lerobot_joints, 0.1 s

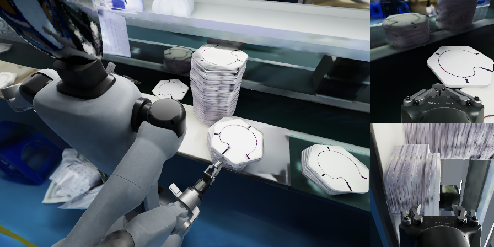R joints -154 92 45 121 -68 0 51, 116 -393 144, 93 -37 -4, 4 0 100, 69. L joints 64 -26 -11 -101 -54 27 13, 567 269 96, 70 -44 -56, -53 -85 0, 0. Camera -290 -377 833, 62 23 -75, 34 -94 0
{"right_j1.pos": -154.1, "right_j2.pos": 91.5, "right_j3.pos": 45.0, "right_j4.pos": 121.4, "right_j5.pos": -68.2, "right_j6.pos": 0.0, "right_j7.pos": 51.4, "right_grip.pos": 68, "left_j1.pos": 63.6, "left_j2.pos": -25.8, "left_j3.pos": -11.2, "left_j4.pos": -101.0, "left_j5.pos": -54.5, "left_j6.pos": 26.7, "left_j7.pos": 12.6, "left_grip.pos": 0}

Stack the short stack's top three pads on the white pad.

{"right_j1.pos": -148.7, "right_j2.pos": 87.4, "right_j3.pos": 41.3, "right_j4.pos": 120.5, "right_j5.pos": -66.1, "right_j6.pos": -5.9, "right_j7.pos": 50.4, "right_grip.pos": 68, "left_j1.pos": 63.6, "left_j2.pos": -25.8, "left_j3.pos": -11.2, "left_j4.pos": -101.0, "left_j5.pos": -54.5, "left_j6.pos": 26.7, "left_j7.pos": 12.6, "left_grip.pos": 0}
